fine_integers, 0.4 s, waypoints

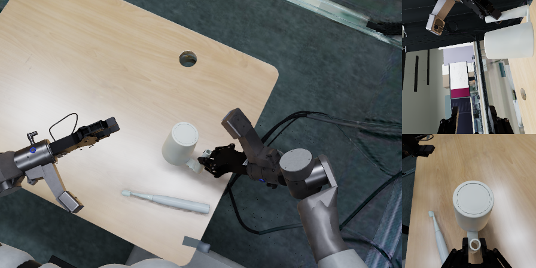R 371 115 119, -7 79 -62, 92 -19 -34, 17. L 327 325 199, 77 -63 0, 7 8 -99, 47. Camera 108 -1 1227, 27 13 -95, 44 -90 0
37069,11484,11929,-18879,-13021,-5534,1720,32655,32500,19880,-6998,17042,-16263,4718

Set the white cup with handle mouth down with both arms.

37599,10916,8651,-18641,-16991,-7454,0,32591,32515,19812,-7029,17034,-16262,4758
